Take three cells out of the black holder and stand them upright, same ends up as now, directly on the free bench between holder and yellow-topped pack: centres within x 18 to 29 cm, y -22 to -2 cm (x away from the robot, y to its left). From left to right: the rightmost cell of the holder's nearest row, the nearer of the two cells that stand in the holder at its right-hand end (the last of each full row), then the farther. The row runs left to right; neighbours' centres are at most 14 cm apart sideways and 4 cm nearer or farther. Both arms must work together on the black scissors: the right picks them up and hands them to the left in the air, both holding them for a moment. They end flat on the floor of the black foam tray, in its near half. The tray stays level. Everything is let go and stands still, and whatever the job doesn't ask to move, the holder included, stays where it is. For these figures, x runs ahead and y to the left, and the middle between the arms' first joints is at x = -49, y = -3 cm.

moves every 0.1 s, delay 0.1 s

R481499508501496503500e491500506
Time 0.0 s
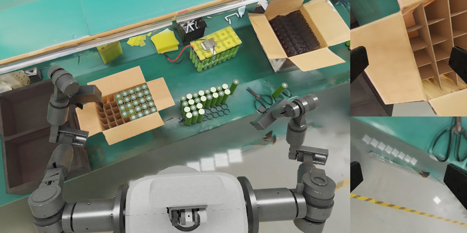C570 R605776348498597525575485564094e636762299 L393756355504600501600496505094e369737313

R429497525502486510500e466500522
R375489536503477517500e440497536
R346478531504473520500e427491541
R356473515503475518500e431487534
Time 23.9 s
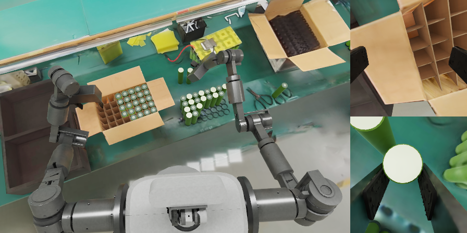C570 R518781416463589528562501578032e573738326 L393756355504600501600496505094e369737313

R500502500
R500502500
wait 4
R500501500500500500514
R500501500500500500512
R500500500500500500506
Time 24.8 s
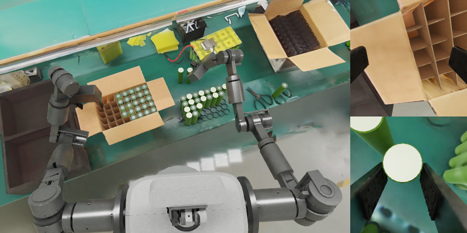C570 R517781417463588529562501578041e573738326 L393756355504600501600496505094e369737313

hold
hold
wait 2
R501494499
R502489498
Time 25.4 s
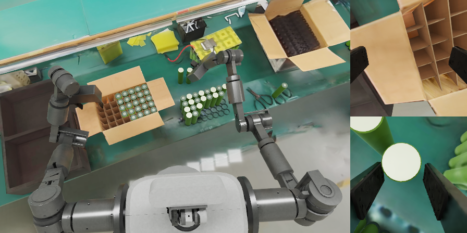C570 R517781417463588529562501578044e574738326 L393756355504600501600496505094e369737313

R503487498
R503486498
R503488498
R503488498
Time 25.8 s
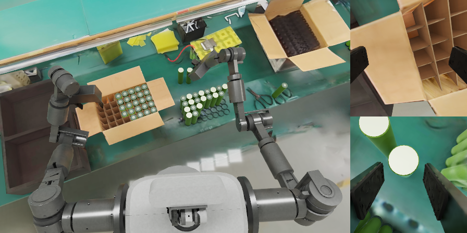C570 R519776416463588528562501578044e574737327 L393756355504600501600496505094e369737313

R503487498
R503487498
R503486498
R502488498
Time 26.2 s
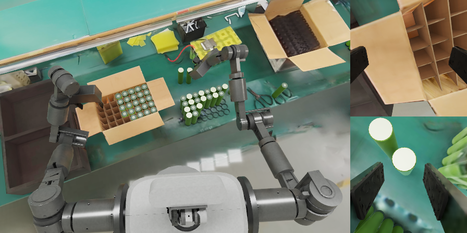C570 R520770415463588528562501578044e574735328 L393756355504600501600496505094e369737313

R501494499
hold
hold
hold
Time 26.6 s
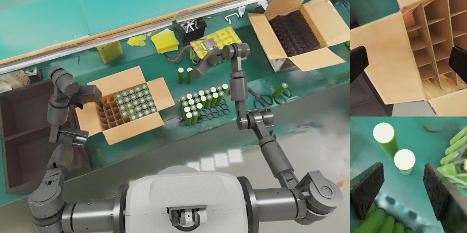C570 R520768414463588529562501578044e575735328 L393756355504600501600496505094e369737313

R505500499500499500500e504501501
R518501495500494499500e518504503
R535503489500487499500e534507505
R549503482499482500500e548509504
R557503475499479500500e557509502
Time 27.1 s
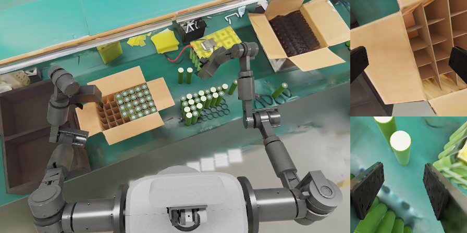C570 R530767411459588523550500586044e585736330 L393756355504600501600496505094e369737313

R562501468500477500500e562508498
R561501464500477500500e560507495
R553500464500479500500e553505493
R543499469500483500500e543503492
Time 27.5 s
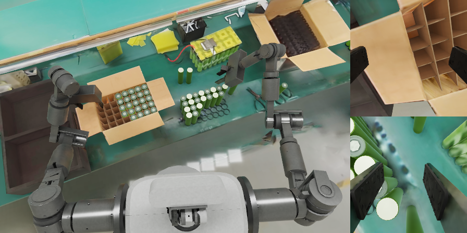C570 R555768398454588508518500598044e608739330 L393756355504600501600496505094e369737313

R526500481500490500500e525502494
R511501493500496500500e510501497
R502500498
hold
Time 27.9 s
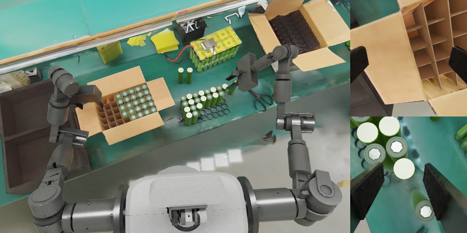C570 R565767392453588502505500600044e619740328 L393756355504600501600496505094e369737313

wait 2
R503505500
R505510500
R506510500500501500500
R502509500
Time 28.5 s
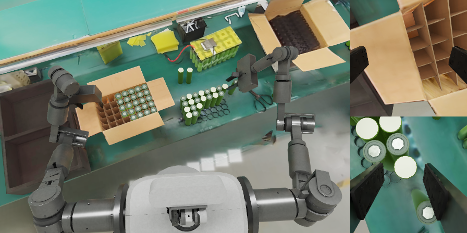C570 R566770391453588502504500600044e619741327 L393756355504600501600496505094e369737313

R498509500
R497508500
R497507500e492506497
R497507500e491506497
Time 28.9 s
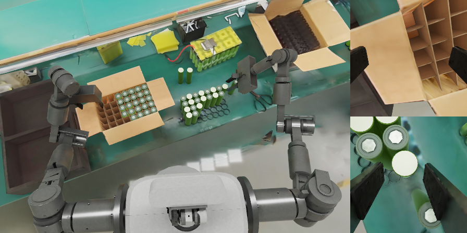C570 R566773392453588503505500600044e619743326 L393756355504600501600496505094e369737313

R498507500
R498505500
R498505500
R499505500
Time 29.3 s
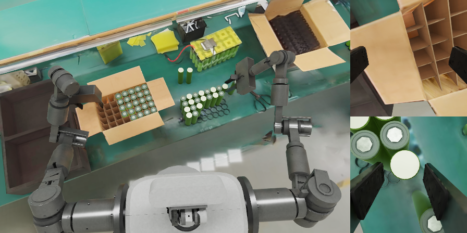C570 R565776391453588503505500600044e617745325 L393756355504600501600496505094e369737313

R499504500
R499504500
R498504500e493504498
R499503500e492503499
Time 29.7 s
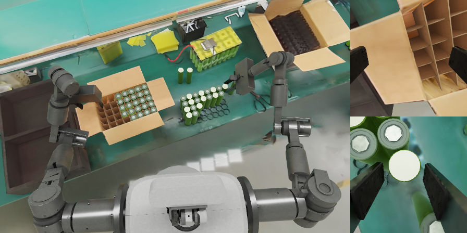C570 R565777392453588503505500600044e617745324 L393756355504600501600496505094e369737313

R499502500
R499502500
R499502500
R500502500
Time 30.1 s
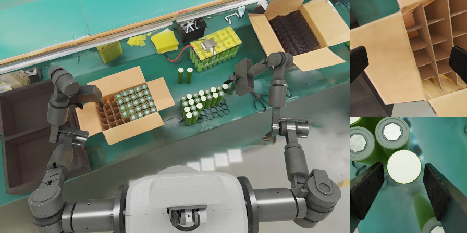C570 R564778391453588503505500600044e615746324 L393756355504600501600496505094e369737313

R500503500
R500503500
R500503500
R499502500
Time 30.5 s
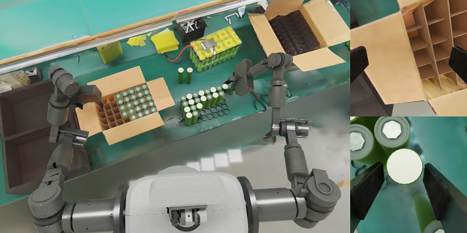C570 R564779391453588503505500600044e615747324 L393756355504600501600496505094e369737313

R499502500
R500502501
R500503500e493503498
Re493503498
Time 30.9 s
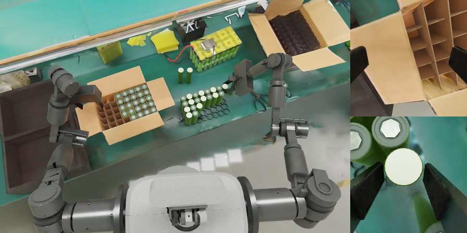C570 R564780392453588503505500600044e615747323 L393756355504600501600496505094e369737313

hold
hold
hold
hold
R500500500500500500460
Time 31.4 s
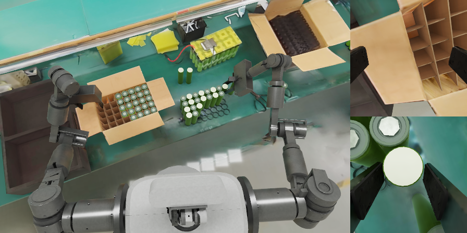C570 R564781392453588503505500600044e613748323 L393756355504600501600496505094e369737313

R500500500500500500460
R500500500500500500469
R500500500500500500468
R500500500500500500468
R500494500
R500488500
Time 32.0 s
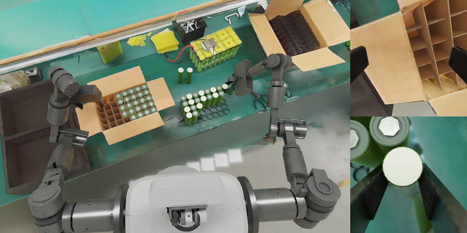C570 R564781392453588503505500600032e613748323 L393756355504600501600496505094e369737313

R500486500
R498490505
R496495511
R497496510
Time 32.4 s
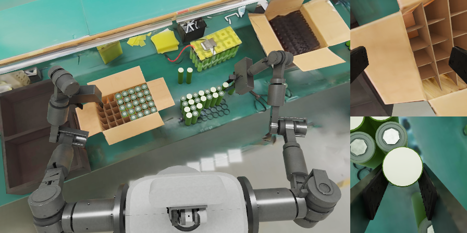C570 R564777393454589502505500600032e612745325 L393756355504600501600496505094e369737313

R496498509501502500490
R494499512501504500490
R493499512500505500490
R492499512500505500490e487496504
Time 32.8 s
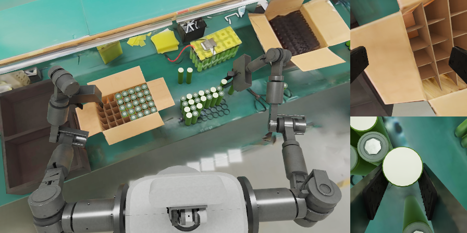C570 R562776397454589505509500600032e610743327 L393756355504600501600496505094e369737313

R492500512500505500490e486497503
R492499513500505500490
R494499511500504500490
R492499510500504501490
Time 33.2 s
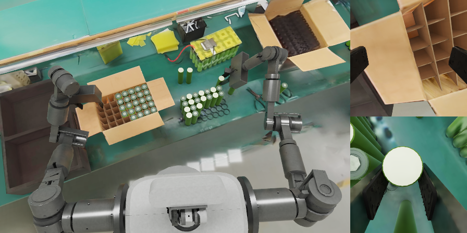C570 R559776402455589508517500599032e606741328 L393756355504600501600496505094e369737313

R490500509500505500490
R489500509500505500490
R488500509500504500490
R489500509500505500490
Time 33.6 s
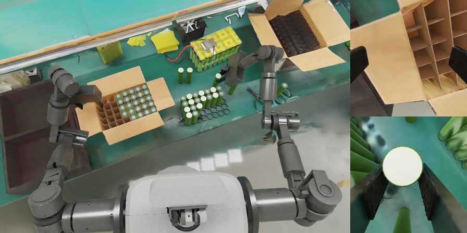C570 R555777406455589511524500597032e603740329 L393756355504600501600496505094e369737313

R489500509501505500490e486499500
R490500508501504500490e486499500
R488500507500504500490
R488501507500505500490
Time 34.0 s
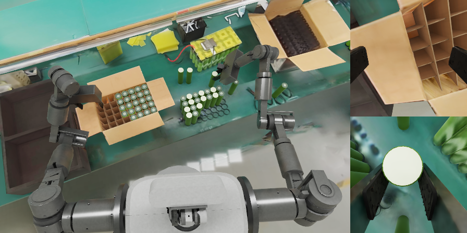C570 R550777409456589514530500595032e598740329 L393756355504600501600496505094e369737313

R488501507500505500490
R487501507500505500490
R487500507500505500490
R487500507500504501490
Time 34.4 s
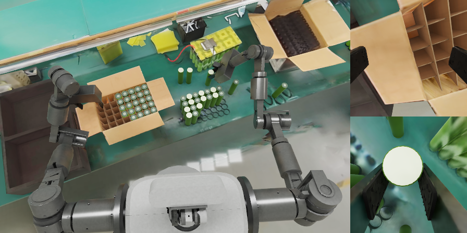C570 R546778412457589517537500593032e594739330 L393756355504600501600496505094e369737313

R489500507500504501490
R489500505500504500490
R489500505501504500490e485500498
R489500505501504500490e485500498
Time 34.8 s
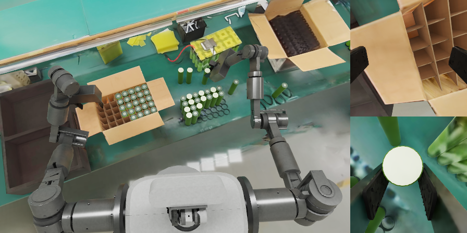C570 R540778415458589520544500590032e590738330 L393756355504600501600496505094e369737313

R489501504500504500490
R491501503
R493500503500502500490
R493500503500503500490
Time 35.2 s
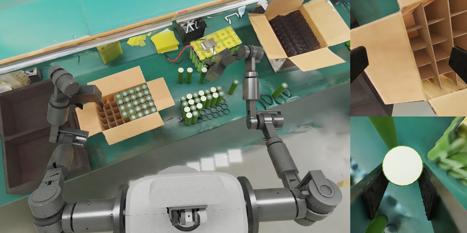C570 R536778416459589522548500588032e586738329 L393756355504600501600496505094e369737313

R493500503
R494500503500502500490
R495500502
R495500502500502500490
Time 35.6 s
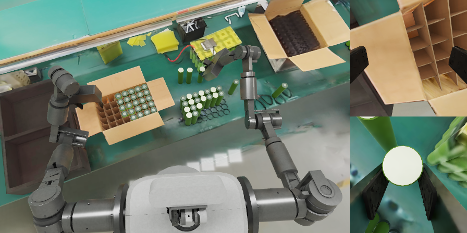C570 R534779417460589523551500586032e584737329 L393756355504600501600496505094e369737313

R496499502e491500498
R496499501e491500498
R497500501500501501490
R499502501
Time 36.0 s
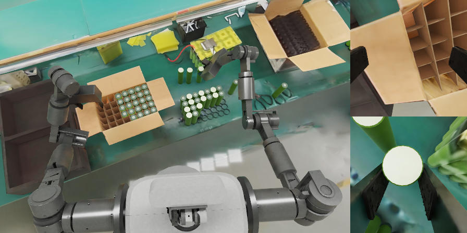C570 R532779418461589524552500585032e581737329 L393756355504600501600496505094e369737313

R500502500
R499502500
R499502500
R500502500
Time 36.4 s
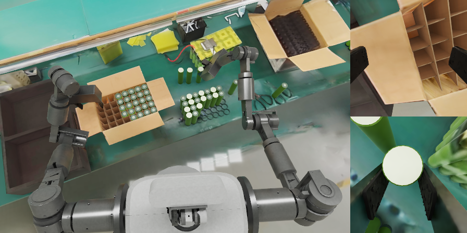C570 R532780418461589524553500585032e581738328 L393756355504600501600496505094e369737313

R500502501
R500502501
R500502500
hold
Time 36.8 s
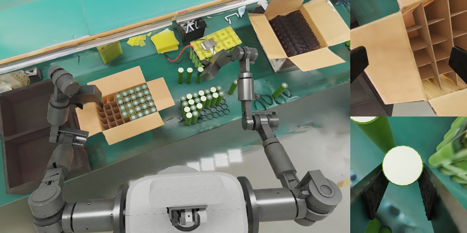C570 R532781418460589524553501585032e581738328 L393756355504600501600496505094e369737313

R500501500
R500502501
R500502501e495501498
R500502500e494501498
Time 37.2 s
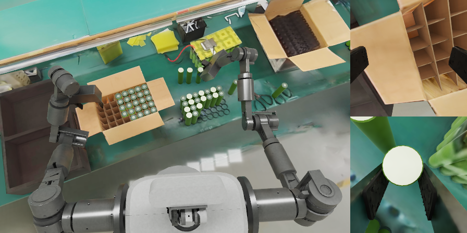C570 R532781418460588524553500585032e581738328 L393756355504600501600496505094e369737313

hold
hold
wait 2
R499500500500500500514
R500500500500500500512
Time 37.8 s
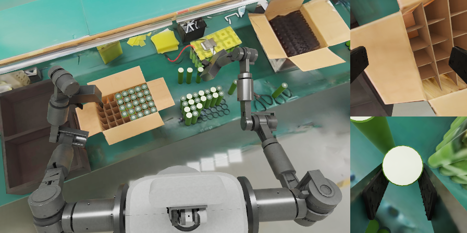C570 R532781418460588525553500585032e580738328 L393756355504600501600496505094e369737313

R500500500500500500507
hold
hold
hold
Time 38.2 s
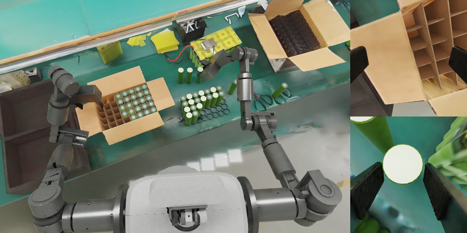C570 R532781418460588525553500585045e580738328 L393756355504600501600496505094e369737313

hold
R501494499
R502488498
R503487498
R504486499
R503488499
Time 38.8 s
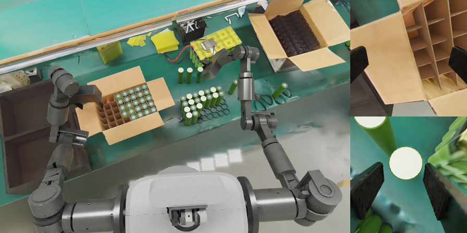C570 R532777417460588524553500585045e580737328 L393756355504600501600496505094e369737313

R503488498
R503487498
R503487498
R503486498
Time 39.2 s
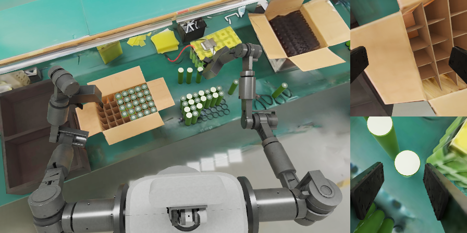C570 R533772416460588524552500585044e580736329 L393756355504600501600496505094e369737313

R502488499
R501495499
hold
hold
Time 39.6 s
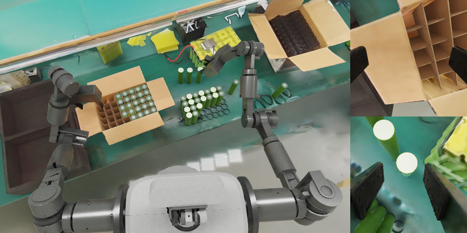C570 R534768416460588525552500585044e580735330 L393756355504600501600496505094e369737313

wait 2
R503499499500500501500e501503498
R512496496501501505500e506510495
R526495490501502510500e512520489
R543494485502503513500e518527483
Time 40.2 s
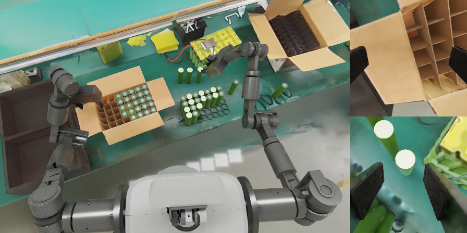C570 R538766415455586526553502585044e582738328 L393756355504600501600496505094e369737313

R561496480504505515500e523533478
R578499474506507514500e526537472
R593504465507510511500e529537467
R601507456508513507500e529536464
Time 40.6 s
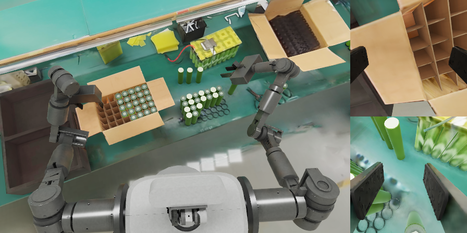C570 R567764406441572536559508580044e592751319 L393756355504600501600496505094e369737313

R601510448508513503500e529533462
R592510444507512500500e528528464
R577509446506511497500e524522467
R557507456504509496500e518516474
